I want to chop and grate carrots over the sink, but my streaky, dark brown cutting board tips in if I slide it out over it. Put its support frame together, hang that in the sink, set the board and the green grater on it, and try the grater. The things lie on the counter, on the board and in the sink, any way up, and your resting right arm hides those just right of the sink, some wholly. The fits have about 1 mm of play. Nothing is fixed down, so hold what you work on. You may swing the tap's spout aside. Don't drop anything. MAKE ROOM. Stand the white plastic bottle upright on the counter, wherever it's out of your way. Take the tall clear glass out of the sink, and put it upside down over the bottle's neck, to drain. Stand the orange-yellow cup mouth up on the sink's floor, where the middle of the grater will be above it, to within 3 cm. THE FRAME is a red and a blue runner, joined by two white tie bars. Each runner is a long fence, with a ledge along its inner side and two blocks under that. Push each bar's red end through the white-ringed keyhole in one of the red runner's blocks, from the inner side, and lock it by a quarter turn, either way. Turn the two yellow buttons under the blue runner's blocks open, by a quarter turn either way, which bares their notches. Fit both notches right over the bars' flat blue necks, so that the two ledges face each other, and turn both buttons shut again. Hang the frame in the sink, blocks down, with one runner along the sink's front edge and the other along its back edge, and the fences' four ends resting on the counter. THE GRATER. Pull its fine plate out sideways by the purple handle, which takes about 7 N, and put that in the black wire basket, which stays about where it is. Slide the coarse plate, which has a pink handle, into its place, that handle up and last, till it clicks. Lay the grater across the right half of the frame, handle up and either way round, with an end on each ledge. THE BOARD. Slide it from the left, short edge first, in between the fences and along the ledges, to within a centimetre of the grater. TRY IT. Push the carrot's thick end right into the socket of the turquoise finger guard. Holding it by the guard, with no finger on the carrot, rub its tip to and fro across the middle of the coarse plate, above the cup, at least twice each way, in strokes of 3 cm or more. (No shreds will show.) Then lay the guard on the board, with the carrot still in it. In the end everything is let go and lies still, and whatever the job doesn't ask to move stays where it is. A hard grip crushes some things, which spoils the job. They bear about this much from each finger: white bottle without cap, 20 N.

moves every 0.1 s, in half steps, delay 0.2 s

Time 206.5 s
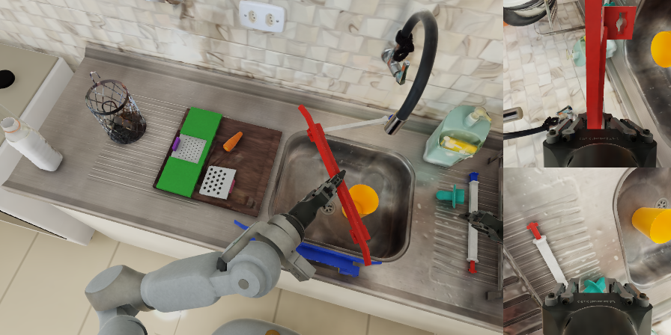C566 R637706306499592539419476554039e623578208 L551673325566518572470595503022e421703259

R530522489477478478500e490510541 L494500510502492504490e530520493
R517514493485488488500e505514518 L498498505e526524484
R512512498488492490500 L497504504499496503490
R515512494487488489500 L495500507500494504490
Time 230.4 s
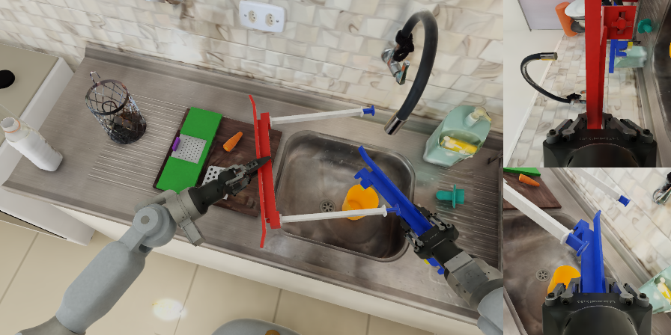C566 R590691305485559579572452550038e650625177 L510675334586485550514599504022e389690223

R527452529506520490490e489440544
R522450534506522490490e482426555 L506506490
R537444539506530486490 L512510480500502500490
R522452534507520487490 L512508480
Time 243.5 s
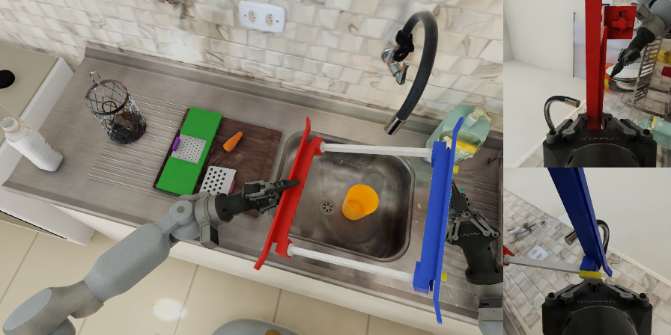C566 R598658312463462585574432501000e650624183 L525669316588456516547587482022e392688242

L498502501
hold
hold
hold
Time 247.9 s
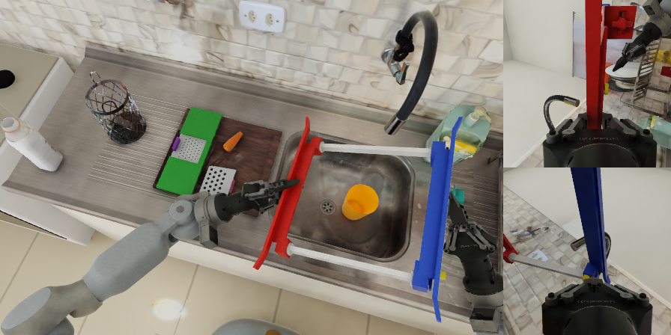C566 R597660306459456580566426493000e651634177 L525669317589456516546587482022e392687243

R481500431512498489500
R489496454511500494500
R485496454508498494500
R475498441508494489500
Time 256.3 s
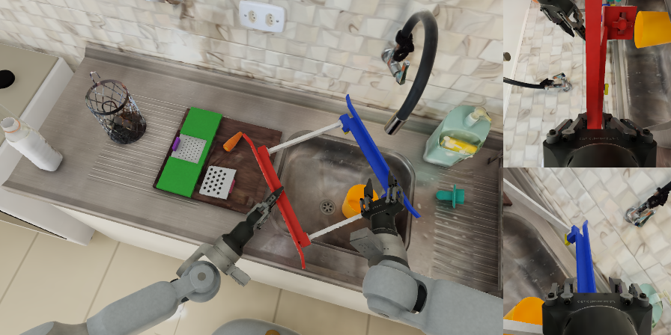C566 R579698330520533592564424514053e641645227 L519702327565488575505599512022e390691227

R502514529489514488500 Le505510488
R494508532490512489500e445454563
R500502525493508490500e455448547
R503496523497506490500
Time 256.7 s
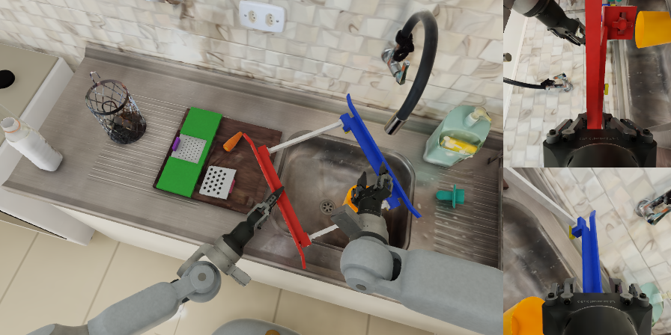C566 R578701335531540586559421516053e631637242 L519701327565488575505599512022e391692226

R505500518495506491500
R504502516496506493500e461460529
R502498517497506495500e457448530
R504496516498506492500
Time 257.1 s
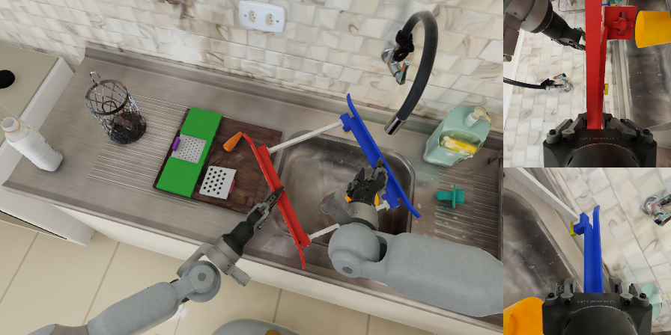C566 R578702339537542583556419517053e624630250 L519701327565488575505599512022e391692226

R503498514498506492500
R502502512497504495500e459460521
R502502508e469462514
R504490507
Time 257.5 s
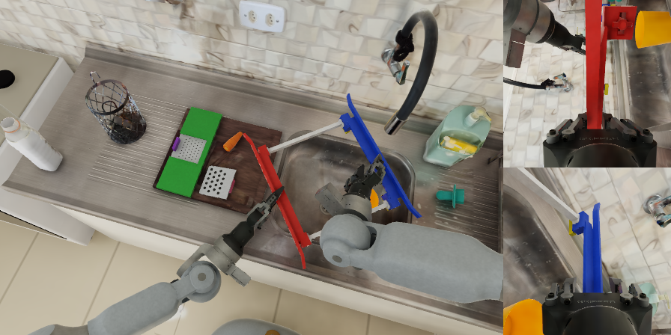C566 R578702341542542581553417516053e618625254 L519701327565488575505599512022e391692225

R504496503
hold
hold
hold
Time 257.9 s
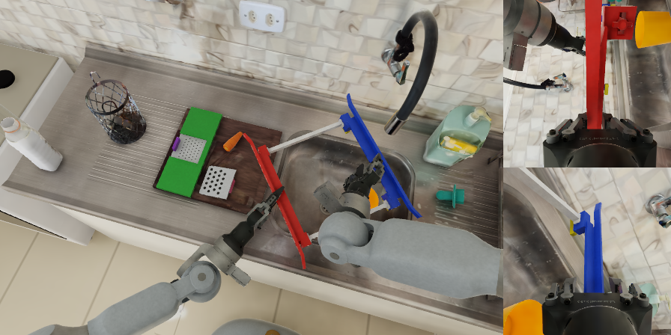C566 R578703342542543580553417517053e614620256 L520701327565488575505599512022e391692225

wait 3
R513508511499502498500
R524514519
R526516520e479476507
R518512509e471460509
R512500514
R510504515
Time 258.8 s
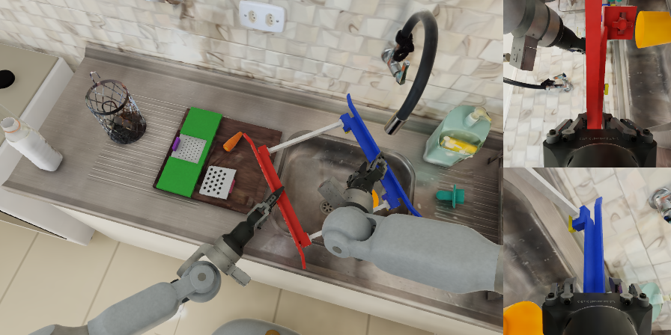C566 R581705344543543579553417517053e613619256 L520701327565488575505599512022e391692225

R512508514e472476510
R507510510e465470511
R507502514
R509504513
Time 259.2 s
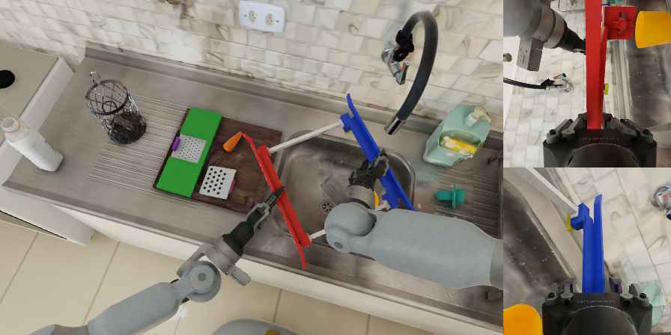C566 R583706347543543579553417517053e609614257 L520701327565488575505599512022e391692225

R508508511
R505508504e483492507
R502506499e485490506
hold
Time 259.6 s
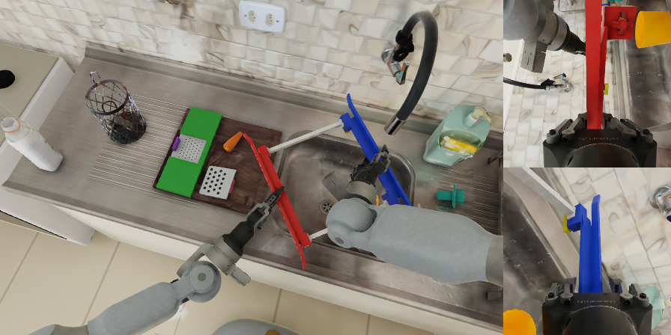C566 R585706350543542580552416516053e606612258 L520701327565488575505599512022e391692225

hold
hold
hold
R500502500500502500460
R500502500500502500460
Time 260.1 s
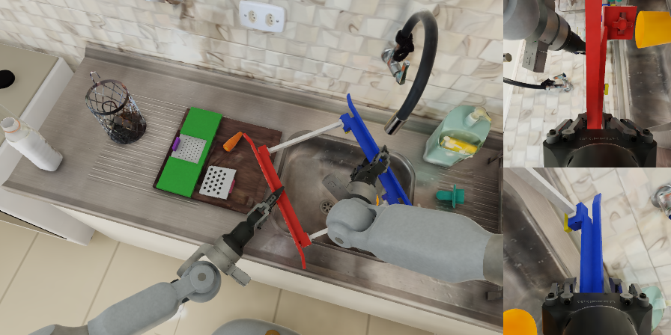C566 R585707350544542579552416516053e604610259 L520701327565488575505599512022e391692225

R498500501500500500460
R500500500500500500466
R500500500500500500466
R500500500500500500466
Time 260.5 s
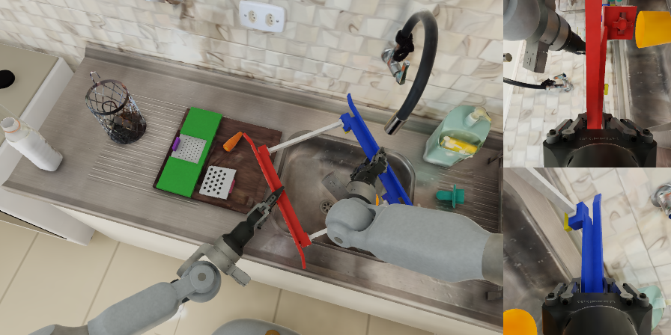C566 R585707350544542579552416516035e604610259 L519701327565488575505599512022e391692225

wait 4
L500500500500500500522
L500500500500500500522
L500502500500500500520
L499504503501500502507
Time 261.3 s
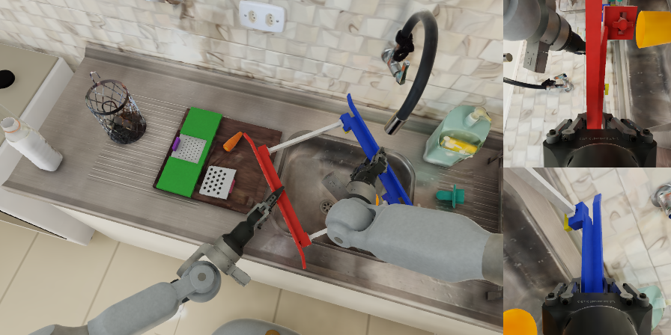C566 R585707350544543579552416516035e604610259 L520701326565487575505599513030e391692225

L499504503
L498504501
L500504500
L500504500
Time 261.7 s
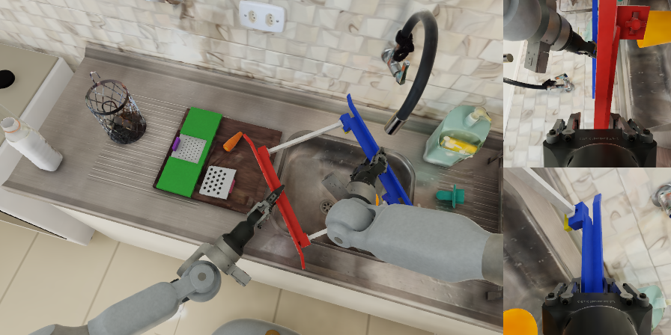C566 R585707350544543579552416516035e604611259 L520700327565487574505599513043e391692225

hold
hold
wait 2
L480504479
L461506460
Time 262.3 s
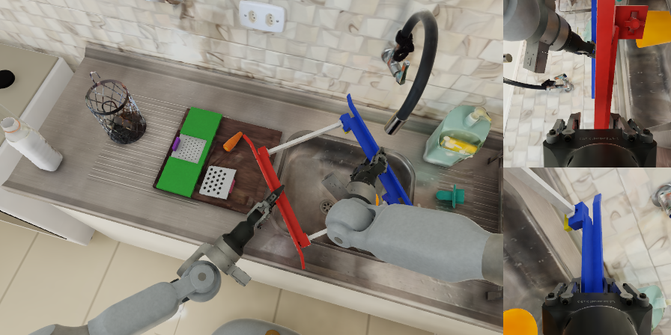C566 R585707350544543579552416516035e604611259 L520701327565487574505599513043e390691225

L441510470498502513500
L433508493498506526500
L446500504499504523500
R492498502e487492505 L454504515498506526500e466406525
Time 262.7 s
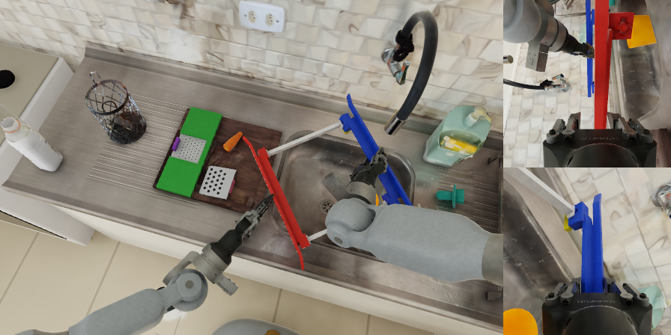C566 R585707350544543579552416516035e604610259 L511703322567492574499599512044e383680224

R485498506e483494507 L450508529497508533500e469382544
R478496509500498500490 L443502542500508538500
R478498509 L447506537498510539500
R477500508 L447508537498510539500
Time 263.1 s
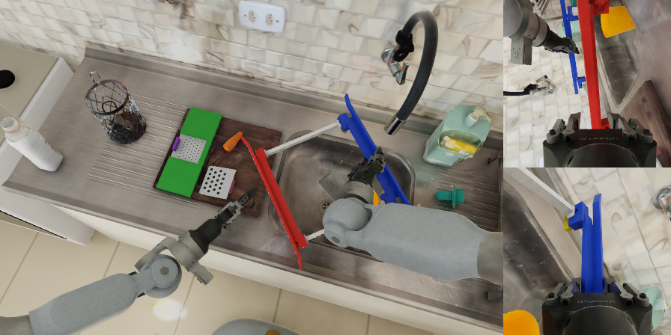C566 R583707350544543579552416516035e602610260 L500704326571508570478597512044e376655234

R477500508500498500490 L450510538499510541500
R481502508500492500490 L438516537497508542500
R484504508499488503490 L437512540496508540500
R487508509497484504490 L436508545498508539500
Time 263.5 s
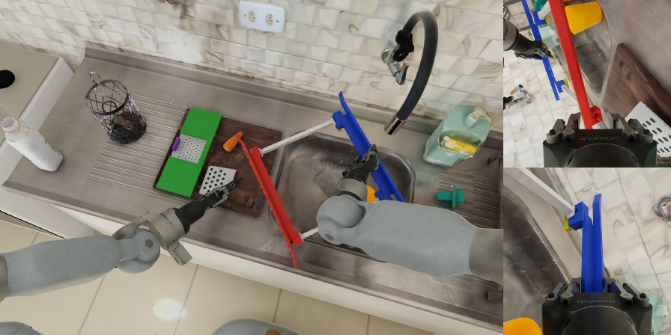C566 R579706352542542580551416517035e600610261 L491706334570528565453587513044e384615255

R486506512497480504490 L436508545498508539500
R490508515497472504490 L436508545498506539500
R497510515496468505490e545490469 L436506545500506538500
R506512515495468503490e548492468 L437506544500508538500
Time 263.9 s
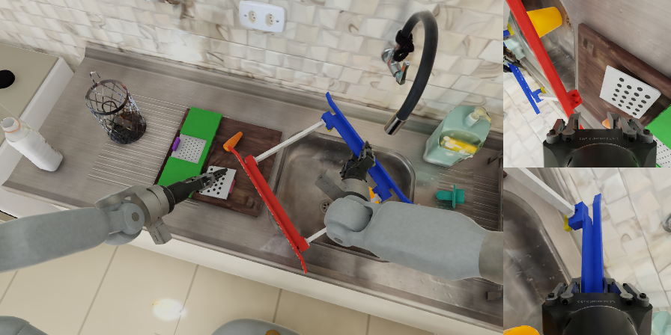C566 R575708355529544585550417526035e603608259 L479708342564549560431571515044e395595258

R504512516495468503490 L438504546500508538500
R504512516494468501490 L439504548498508539500
R509510520495468498490 L438506546498508539500
R511512521495466498490e528502481 L439504548500508538500
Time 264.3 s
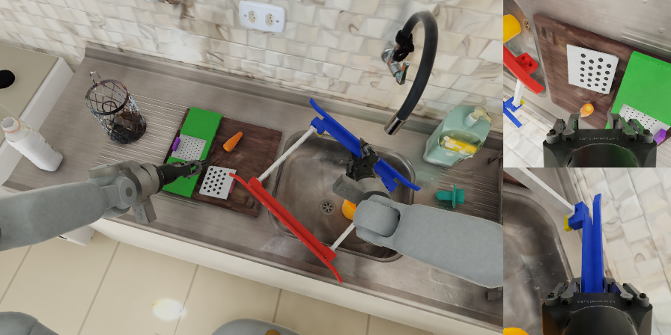C566 R574710359506548587543420541035e610606253 L467711349551566555415550519044e405585260

R511516521495468498490e527510483 L439508543499508537500
R515512515497484499490 L463504529499504523500
R507514514497486499490 L468502526499504519500
R496516514496480500490 L466506522498504522500
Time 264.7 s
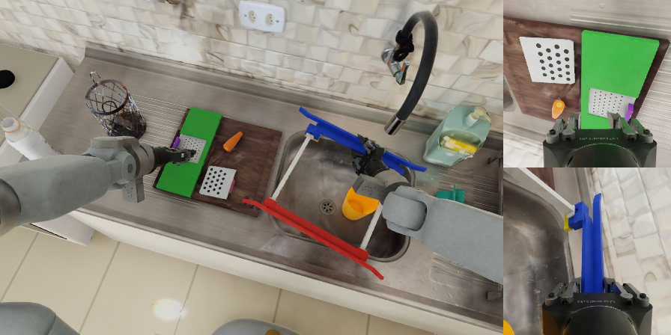C566 R575712362487551585531421553035e615606250 L457712356537577552407529524044e415579264

R503516514496482497490 L465502528500504522500
R504512512497488499490 L478502518499504516500
R500512509498490501490e507516501 L481504515499502512500
R500510509498490501490e510518502 L482504514499502512500
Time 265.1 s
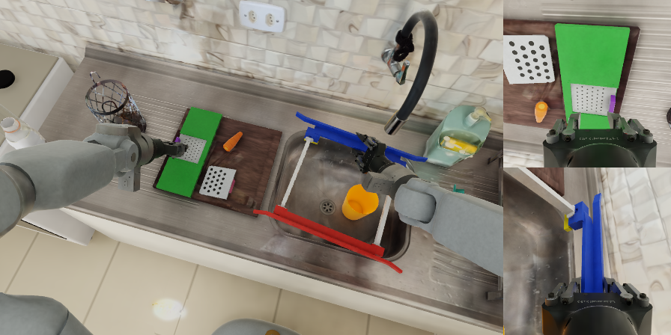C566 R575714365477553582523422557035e615607250 L450713361527582551405516526044e421577267

R500508509498492501490 L481504512498502510500
R498504510500494500490 L488502511499502507500
R497506506498494501490 L488502511499502507500
R496508505498494501490 L489502508500502509500
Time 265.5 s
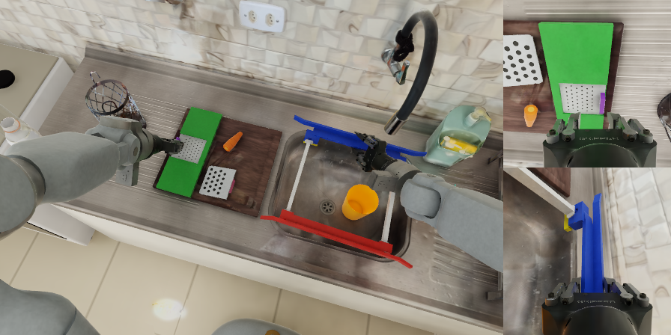C566 R575716367471554579519422560035e616609250 L446714364521584550404508528044e425577269

R498508505500494500490 L489502508500500509500
R497510504497494499490 L490504507499500507500e503504505
R499508503 L494504506e496504502
Re506508499 L497502504
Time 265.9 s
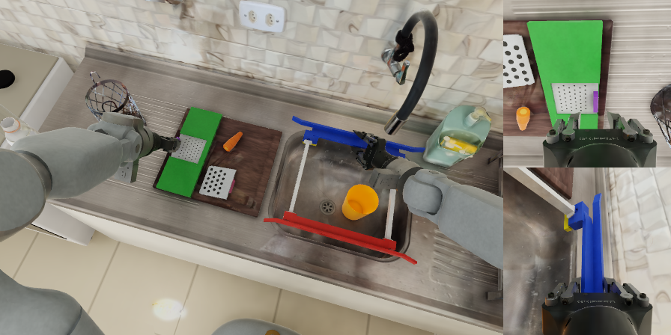C566 R575717369468554578516422561035e616610251 L444714365518585549404503529044e427577270

Re508508498
hold
hold
hold
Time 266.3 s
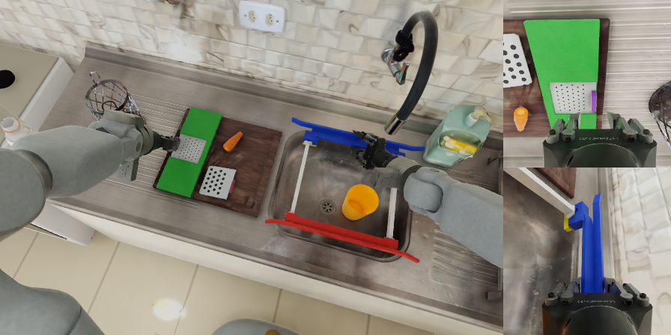C566 R575717369467555577515423562035e616611251 L444714366516586549404501529044e427577270

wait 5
R501520497504502498490
R503538496
R500550491502500499490
R500530496
R502520499
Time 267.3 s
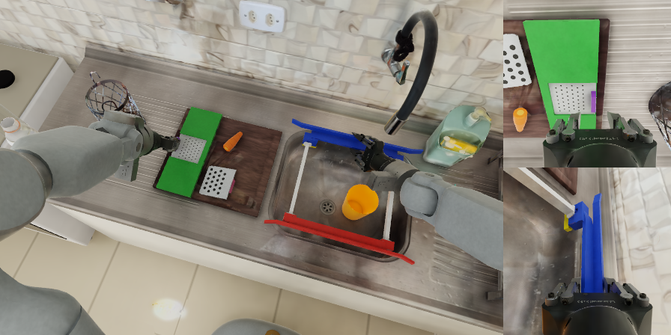C566 R575720369468554578515422560035e616613252 L444715366516586549404501529044e426577270

R498518501
R497522499e505522502
R497518499e507520501
R500514500
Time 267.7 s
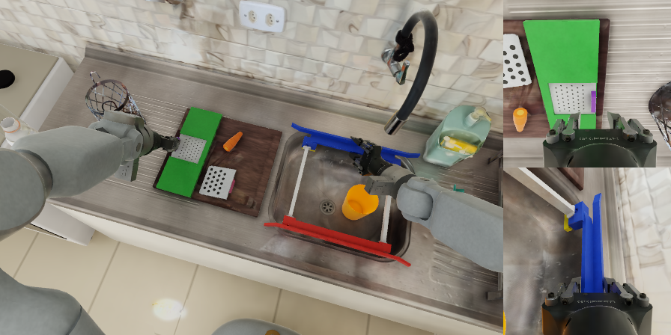C566 R575726368468554578515421560035e616617254 L444715366516586549404501529044e426577270

R500514500
R500516500
R498512501
R497506499
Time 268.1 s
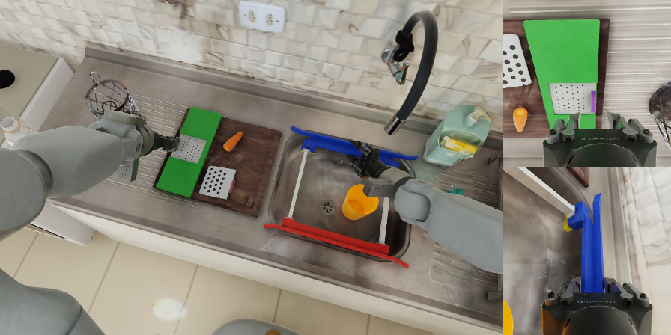C566 R575730368469554578515422560035e617620254 L444715366516586549404501529044e426577270

hold
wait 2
R497506499
R497512499
R497512499
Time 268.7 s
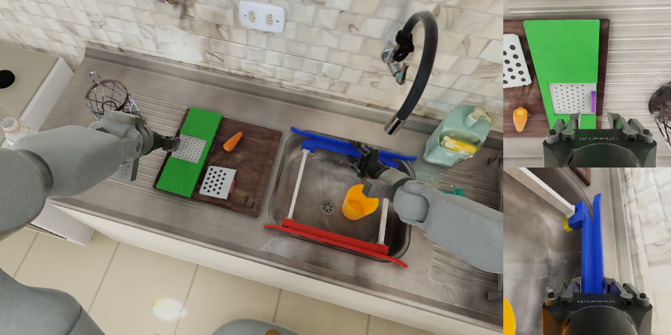C566 R575731368468554578515421560035e617622254 L444715366516586549404501529044e426577270

R500512500
R498514501
R500512500
R499506498
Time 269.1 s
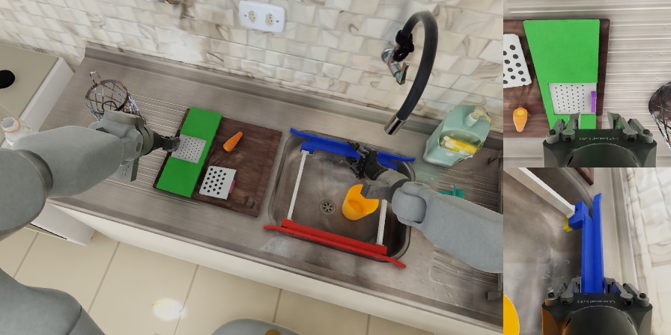C566 R575733368468554578515421560035e616623255 L444715366516586549404501529044e426577270

R499506498
R499506498
R499506498
R500506496
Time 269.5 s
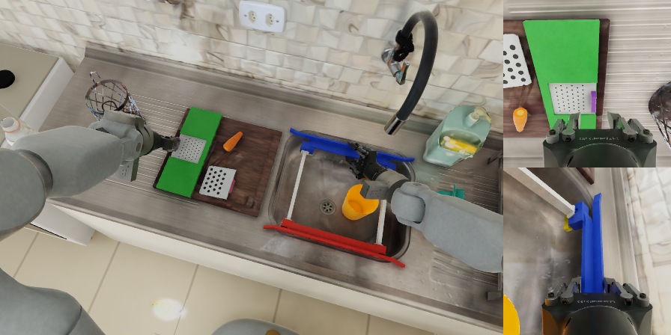C566 R575733369468553579515421560035e616624255 L444715366516586549404501529044e426577270

R500506496
R501506497
R501504497
R501504497
R500500500
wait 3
R500500500500500500522
R500500500500500500522
R500500500500500500520
R501496502502500499506
R501496502
hold
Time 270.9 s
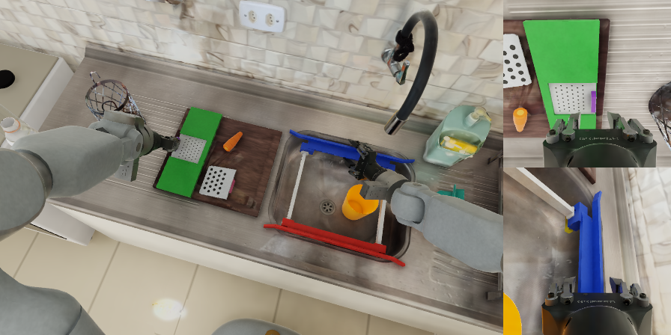C566 R575734369468554578515421560055e616624255 L444715366516586549404501529044e426577270

hold
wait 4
L501516506500500500487
L501530511502500499487
L501534511502500499490
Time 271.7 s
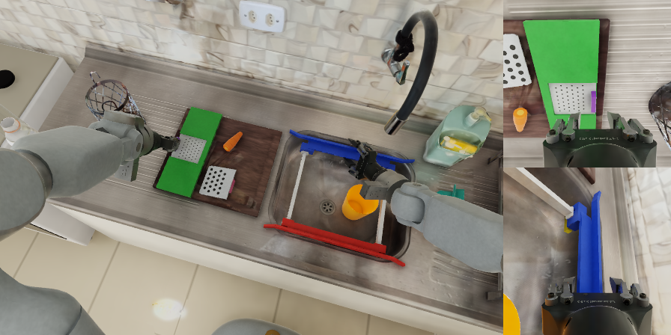C566 R575734369468553579515421559056e616624255 L444715366516586549404501529042e426578271

L501518506
L502512508
L502512508
L501516506
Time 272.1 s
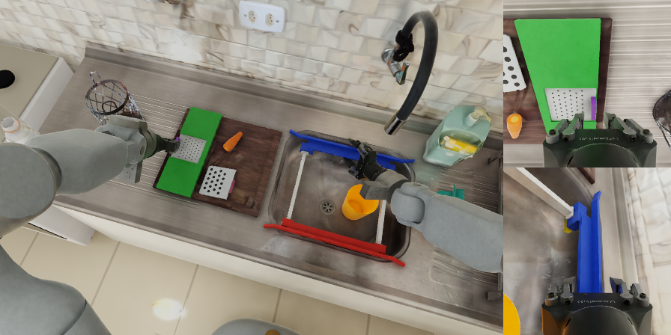C566 R575734369468553579515421559056e616624255 L444720367516585549404502529031e426581274

L501512506
L501510506
L501510506
L503512505
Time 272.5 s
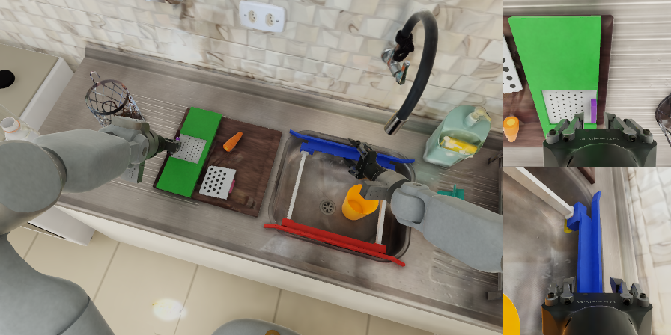C566 R575734369468553579515421559056e616624255 L444723368516585549404502529031e426583276

L503510505
L502504504
hold
hold
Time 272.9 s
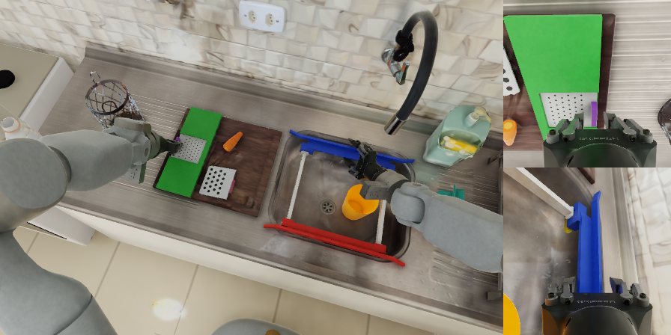C566 R575734369468553579515421559056e616624255 L444725369516585549404502529031e427585278

hold
L501498502500500500469
L500498500500500500469
L500500500500500500479
L500500500500500500492
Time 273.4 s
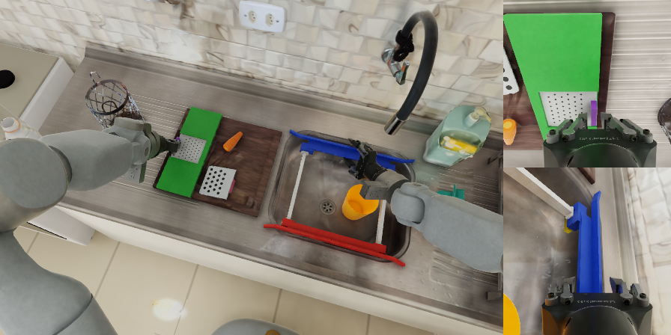C566 R575734369468553579515421559056e616624255 L444725369516585550404502529015e427585278

L500500500500500500491
L500500500500500500491
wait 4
L507474496503500501491
L512448493505502502491
R502496495 L534438487513502502491
R503494492 L546446480518502504491
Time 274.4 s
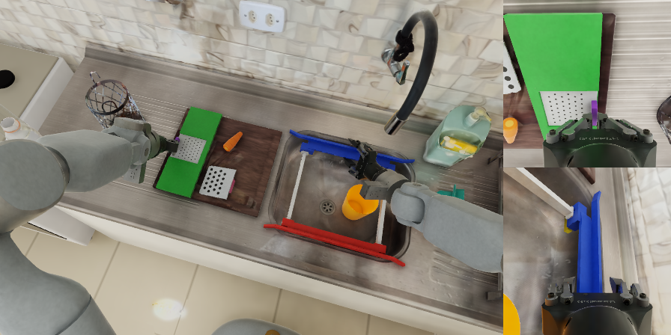C566 R575734369468553579515421559056e616624255 L444724369516585550404501529009e427584277

R506492490 L559456466518504504491
R505496493 L542472476513504502491
R507492487 L547474477513502502491e502484483
R509488479 L551472477516498505491e508484485
